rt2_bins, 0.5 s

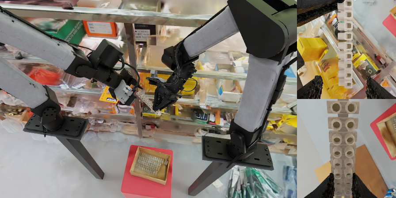R 119 -39 731, -52 47 -72, 52 -49 -70, 21. L 169 51 747, 22 -64 -74, -57 53 -63, 50. Camera -243 -64 1243, 61 10 -78, 16 -99 0

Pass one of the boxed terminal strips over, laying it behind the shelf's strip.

0 128 128 128 128 128 128 235 128 123 117 131 129 127 120
